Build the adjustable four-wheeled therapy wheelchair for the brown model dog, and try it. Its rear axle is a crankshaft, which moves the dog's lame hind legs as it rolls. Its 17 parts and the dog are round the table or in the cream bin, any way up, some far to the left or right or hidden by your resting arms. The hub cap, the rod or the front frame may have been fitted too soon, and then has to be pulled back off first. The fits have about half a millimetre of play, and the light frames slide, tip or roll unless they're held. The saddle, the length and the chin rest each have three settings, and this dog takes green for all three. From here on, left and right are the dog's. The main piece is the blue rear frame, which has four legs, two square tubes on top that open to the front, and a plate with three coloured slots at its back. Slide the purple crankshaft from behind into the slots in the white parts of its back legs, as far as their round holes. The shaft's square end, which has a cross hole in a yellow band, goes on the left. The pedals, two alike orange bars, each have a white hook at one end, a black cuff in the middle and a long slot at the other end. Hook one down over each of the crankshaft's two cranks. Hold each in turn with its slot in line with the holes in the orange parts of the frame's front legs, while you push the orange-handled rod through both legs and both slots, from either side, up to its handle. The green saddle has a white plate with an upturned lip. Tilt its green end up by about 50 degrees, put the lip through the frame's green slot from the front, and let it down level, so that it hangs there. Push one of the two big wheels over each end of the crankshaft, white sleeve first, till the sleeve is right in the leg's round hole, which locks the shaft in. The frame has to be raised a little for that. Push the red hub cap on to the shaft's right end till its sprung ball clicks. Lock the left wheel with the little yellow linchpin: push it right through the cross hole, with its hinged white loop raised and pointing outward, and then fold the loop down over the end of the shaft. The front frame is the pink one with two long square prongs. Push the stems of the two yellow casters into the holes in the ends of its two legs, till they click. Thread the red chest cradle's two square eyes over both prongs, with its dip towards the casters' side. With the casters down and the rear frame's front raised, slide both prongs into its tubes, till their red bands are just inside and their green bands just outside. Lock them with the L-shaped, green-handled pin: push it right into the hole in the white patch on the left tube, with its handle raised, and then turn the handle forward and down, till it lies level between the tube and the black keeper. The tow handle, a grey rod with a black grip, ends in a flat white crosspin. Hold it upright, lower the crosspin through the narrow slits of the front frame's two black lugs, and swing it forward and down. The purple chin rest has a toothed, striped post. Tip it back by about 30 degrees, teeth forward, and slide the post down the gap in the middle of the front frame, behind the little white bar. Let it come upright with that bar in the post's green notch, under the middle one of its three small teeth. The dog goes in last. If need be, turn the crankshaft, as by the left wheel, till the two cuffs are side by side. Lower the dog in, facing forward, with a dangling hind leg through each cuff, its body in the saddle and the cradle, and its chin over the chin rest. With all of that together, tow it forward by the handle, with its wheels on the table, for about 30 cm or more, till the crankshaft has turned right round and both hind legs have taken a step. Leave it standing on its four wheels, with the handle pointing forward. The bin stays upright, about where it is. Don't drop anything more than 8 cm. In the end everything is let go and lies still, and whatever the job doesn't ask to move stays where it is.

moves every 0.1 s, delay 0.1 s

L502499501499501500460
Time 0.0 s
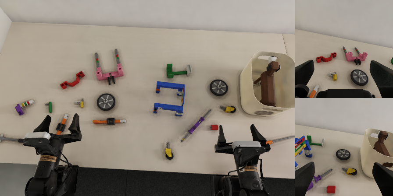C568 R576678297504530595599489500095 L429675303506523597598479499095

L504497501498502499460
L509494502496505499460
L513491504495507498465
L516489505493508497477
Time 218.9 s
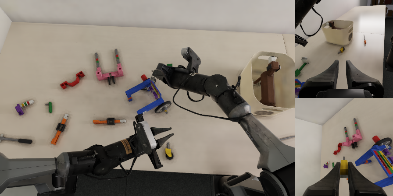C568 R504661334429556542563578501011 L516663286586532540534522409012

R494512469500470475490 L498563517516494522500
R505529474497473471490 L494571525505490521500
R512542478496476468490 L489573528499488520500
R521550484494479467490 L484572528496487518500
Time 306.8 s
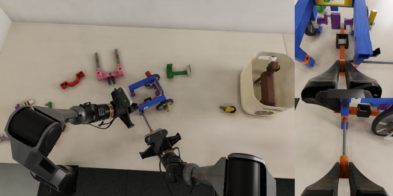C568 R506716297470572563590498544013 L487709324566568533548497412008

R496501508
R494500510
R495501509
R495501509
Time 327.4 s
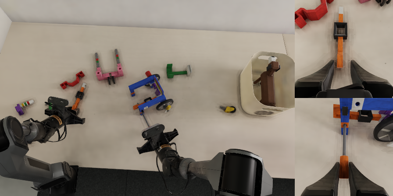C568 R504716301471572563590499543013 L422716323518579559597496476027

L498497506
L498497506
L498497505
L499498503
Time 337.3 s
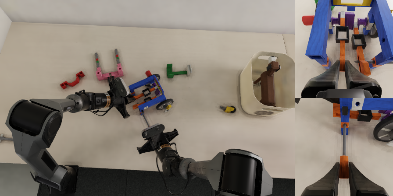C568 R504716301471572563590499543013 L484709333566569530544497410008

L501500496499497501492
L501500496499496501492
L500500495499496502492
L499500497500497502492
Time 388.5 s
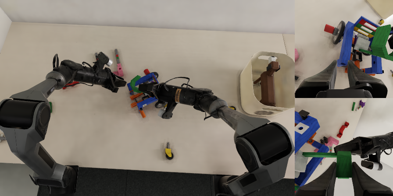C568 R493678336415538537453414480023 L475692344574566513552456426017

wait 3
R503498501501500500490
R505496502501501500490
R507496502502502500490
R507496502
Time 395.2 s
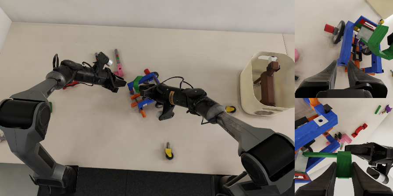C568 R494681337432556547427439468024 L475692344574566513552456426017

R496509498506500489490
R497509499506500488490
R497509499506500488490
R497510499506500488490
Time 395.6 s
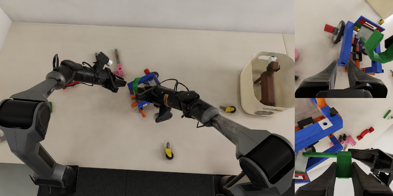C568 R493683336439561551421450465024 L475692344574566513552456426017

R497511499506500488490
R498512499507501489490
R499513499507501489490
R499511499506500491490
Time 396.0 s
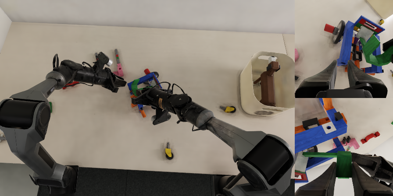C568 R492685335446564555416461462024 L475692344574566513552456426017

R499511500505500491490
R498512500504500489490
R497513500505501488490
R498510500503501490490
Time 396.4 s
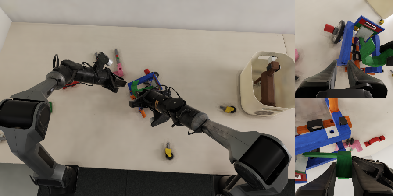C568 R491687335452565558413471461024 L475692344574566513552456426017

R499510500503500490490
R499511500503500489490
R500513500504500488490
R500511499503499490490
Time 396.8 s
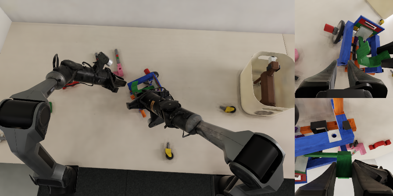C568 R491690336459568561410480461024 L475692344574566513552456426017

R500511499504499490490
R500512499504499489490
R500514500505500487490
R500512500504500489490
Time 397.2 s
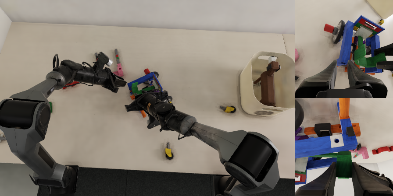C568 R491692336465569563409490461024 L475692344574566513552456426017

R500511499504499489490
R500511499504499489490
R500510499504499491490
R500507499503499494490
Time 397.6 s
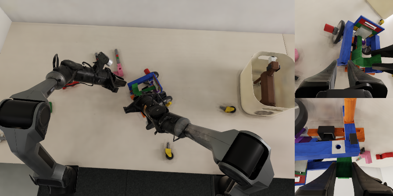C568 R491694336471569566408499461024 L475692344574566513552456426017

R500505499501499496490
R500504499501498497490
R500504499501498497490
R500504499501499497490
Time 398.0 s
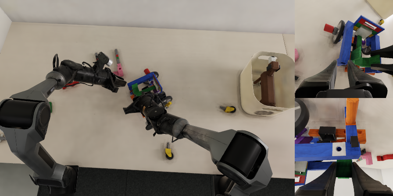C568 R491695336472569567408500461024 L475692344574566513552456426017

R500504498
R500503499
hold
hold
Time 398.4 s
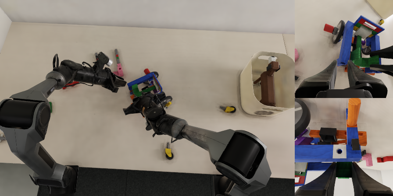C568 R491696336473569567408502460024 L475692344574566513552456426017

hold
hold
R500500499500500500514
R500500500500500500506
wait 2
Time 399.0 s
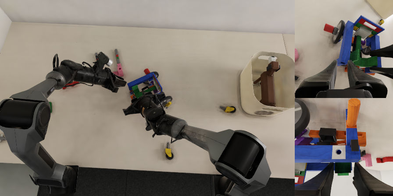C568 R490696335473569567409503460030 L475692344574566513552456426017

hold
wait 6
R500499498 L495497496499498503500
R500497497 L489494491498496506500
R502493493 L475488483497490512500
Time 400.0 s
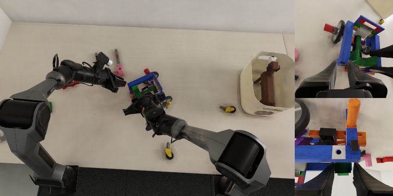C568 R490696335473569567409503459030 L474692343573568513553457427017

R504490490 L462484476497486517500
R507485487499502502500 L452482473499480519500
R510484485498503502500 L446481473500477520500
R515483489495513508520 L443481476504473519500
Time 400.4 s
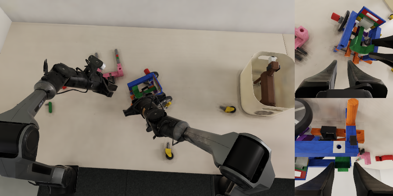C568 R491692333473569567408502460030 L463685334556580522571467438017

R521483494493522513521 L441480478506471518500
R526487497490531518511 L441479480510470515500
R529492498487536521500 L442477482513469513500
R529499496485539522500 L448478485514472510500
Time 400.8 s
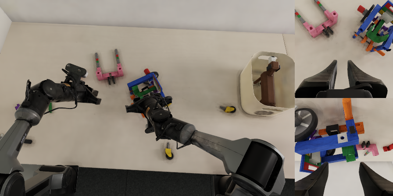C568 R498687332480570568402485486049 L446678325532585542591485461017

R529505496485540522500 L454479487515475508500
R528508495485541521500 L465483492513481506500
R527510494485541521500 L474486495511486504500
R526512492485541521500 L484491499507491502500
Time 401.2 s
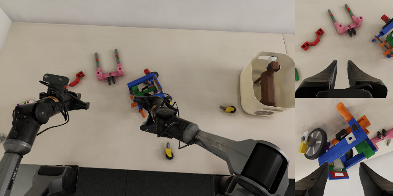C568 R508690330492578562412466532049 L435673321515581557598495481017

R524512490485541521500 L490494501505495501500
R523513488486542520500 L494496502503497501500
R522514486486543519500 L495497502503498501500
R521516484486543517500 L496497502503498501500
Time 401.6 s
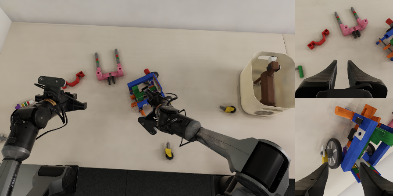C568 R516695326501585552443458571049 L434672321513580559599495484017

R520517483485543516500 L496497502503499501500
R519517481485544515500 L497497502
R518518480486544514500 L498498502
R515517479486545513500
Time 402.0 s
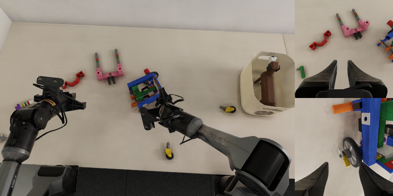C568 R522700320507593537489464593049 L433671321512579561599496485017

R513516478486545512500
R512516476486545510500
R511514475486545510500
R508513474486546508500
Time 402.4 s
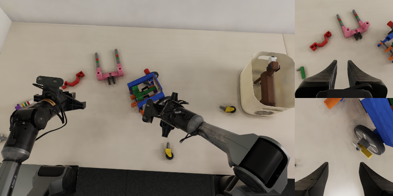C568 R526705311509598520538478590049 L433671321512578561599497485017

R507512474486546508500
R505511473485546506500
R503509473485546505500
R502507472484546504500
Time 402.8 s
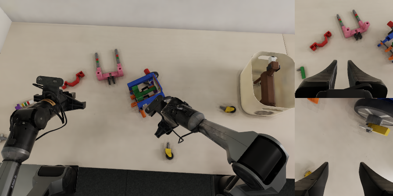C568 R526707302507600502578493563049 L433671321512578561599497485017

R500505473484546503500
R497504473484545502500
R495503473483545501500
R494502476484540500500
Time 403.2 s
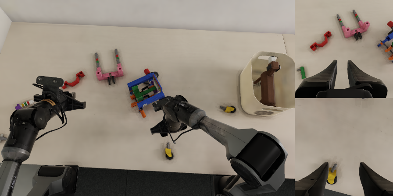C568 R524708293500599484598503519049 L433671321512578561599497485017

R495502478485535499500
R497507484490523499500
R499513488494513499500
R501512492497506499500
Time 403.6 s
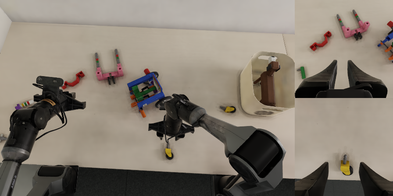C568 R521709287495596473600502490049 L433671321512578561599497485017

R501509496499504500500
R499505498
R499503498
R499503498
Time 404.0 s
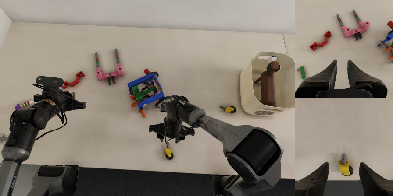C568 R521710287495596473599502489049 L433671321512578561599497485017

R500503498
R500502499
hold
hold
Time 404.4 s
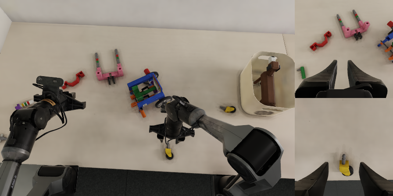C568 R521711286495596472599502488049 L433671321512578561599497485017

hold
hold
hold
hold
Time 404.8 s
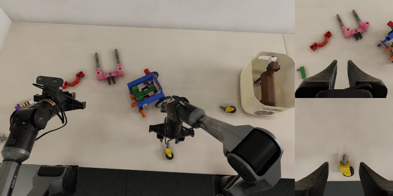C568 R521711286494596473599502487049 L433671321512578561599497485017

hold
R500503499500500500476
R500505497500500500476
R500505497500500500487
R500506497
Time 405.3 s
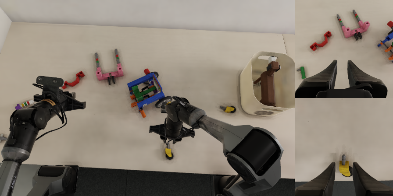C568 R522712286494596473599502487026 L433671321512578561599497485017

R499507497500501500500
R499507497
R499507496
R499507496
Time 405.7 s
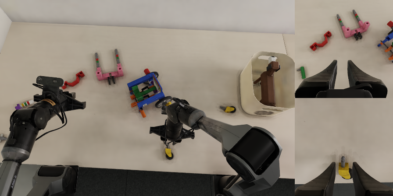C568 R522714285494596473599502486026 L433671321512578561599497485017

R499507496500501500500
R499508496
R499508497
R499507497
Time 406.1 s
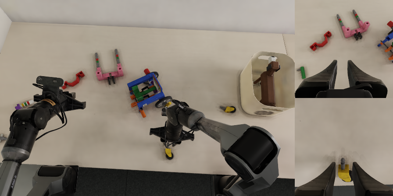C568 R522716284494596473599502484026 L433671321512578561599497485017

R499508497
R499508497
R499508497
R499508497
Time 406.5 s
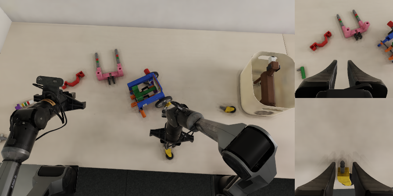C568 R522719283494596473599502483026 L433671321512578561599497485017

R498508497
R499506498
R499505498
R499504498
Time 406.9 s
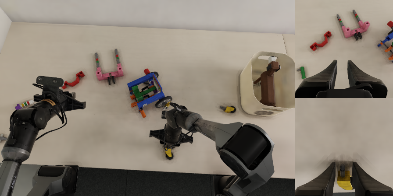C568 R521720283494596473599502483026 L433671321512578561599497485017

R500500500500500500500
hold
R500499500
R500499499
R501498499
R501497500
R500497500
R500497500500499500474
R500497500500499500474
R500498500500499500488
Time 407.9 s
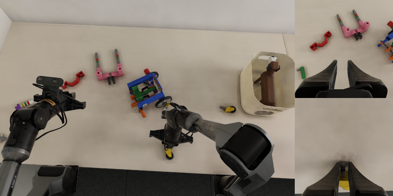C568 R521720283494596473599502483007 L433671321512578561599497485017

R500498500500499500494
R500498500500499500494
R500498500500500500494
R500498500
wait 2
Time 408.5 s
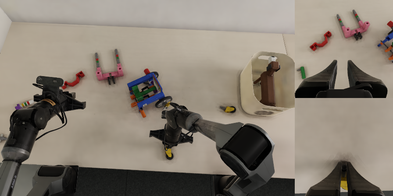C568 R521720283494596473599502483007 L433671321512578561599497485017

hold
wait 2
R499497501
R499495501
R500489500
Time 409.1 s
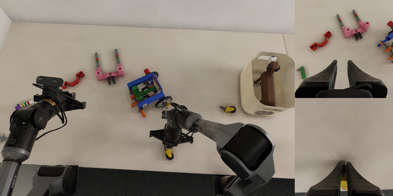C568 R521719283493596473598502483007 L433671321512578561599497485017

R500483500
R493476504501505503494
R485471508501511506494
R472467516501523512494
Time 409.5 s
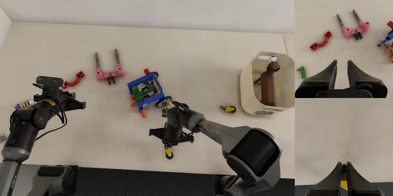C568 R519712284490596474598504479007 L433671321512578561599497485017

R461464521499531517494
R456460527498536520494
R455457530497538522494
R458451534496538523494
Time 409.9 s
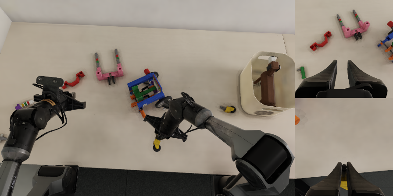C568 R506700291465592480582520446007 L433671321512578561599497485017

R460447536496538524494
R464442539495536524494 L504493500501499497521
R467440540494535525494 L507485499501499495521
R473437539493533525494 L520471497502500488511
